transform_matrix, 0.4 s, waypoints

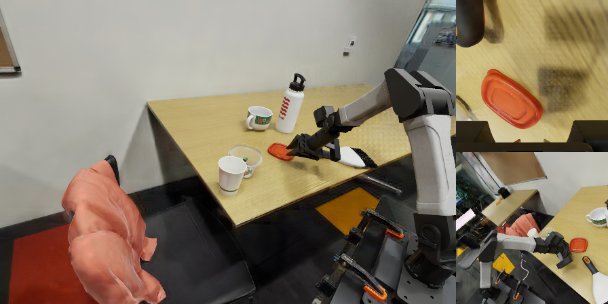R 461 -279 55, 49 -17 -85, -51 74 -44, 28. Camera 173 519 534, 49 -68 -55, -74 -65 14
matrix: -0.705 -0.511 0.492 0.461 -0.652 0.740 -0.165 -0.279 -0.279 -0.437 -0.855 0.055; gripper: 0.028

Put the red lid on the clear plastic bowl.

matrix: -0.704 -0.511 0.493 0.466 -0.654 0.738 -0.167 -0.284 -0.278 -0.440 -0.854 0.014
